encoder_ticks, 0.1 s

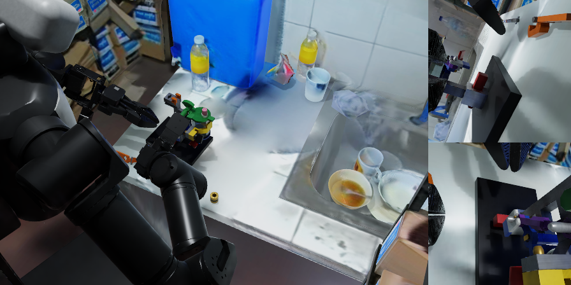R joints -16 -47 50 -127 -94 34 -45, 321 -6 41, 38 50 -78, 32 -86 -40, 0. L joints -77 65 -129 -114 -104 22 4, 379 67 96, 41 -83 -38, 79 53 -31, 17. Camera -143 -708 1068, 46 46 -76, 71 -70 0
1863,1519,2617,602,979,2429,1539,0,1172,2792,580,752,860,2298,2099,17

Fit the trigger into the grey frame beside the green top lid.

1863,1519,2617,602,979,2429,1539,0,1137,2848,580,606,1032,2198,1957,17
